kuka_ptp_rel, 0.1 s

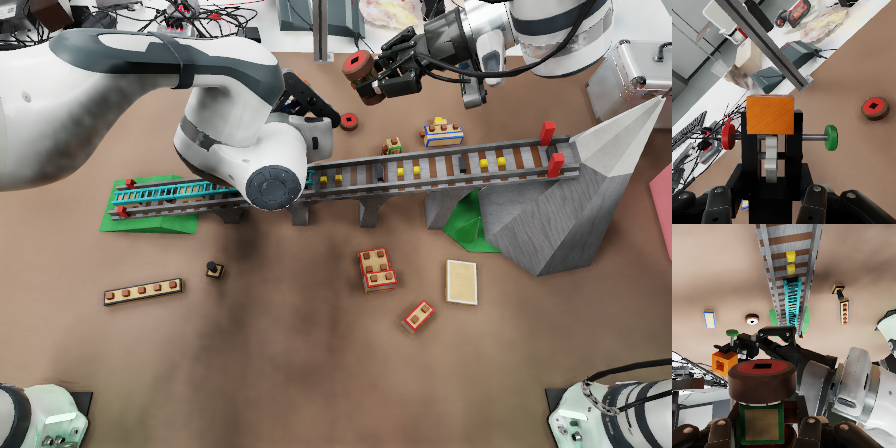R joints 42 5 -12 -115 70 129 86, 503 -68 369, 0 83 -56, -99 8 12, 43. L joints -57 19 9 -114 88 139 -78, 566 84 238, 86 6 -50, -30 -74 -61, 47. Camera -1 -5 847, 45 -3 -89, 0 -100 3

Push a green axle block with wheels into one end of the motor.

R: PTP_REL {A1 0.11, A2 0.49, A3 0.38, A4 0.24, A5 0.61, A6 0.59, A7 1.08}
R: GRIP(2.5)
L: PTP_REL {A1 -0.84, A2 -1.14, A3 -0.12, A4 -1.22, A5 4.99, A6 -0.26, A7 -0.71}
L: GRIP(6.5)
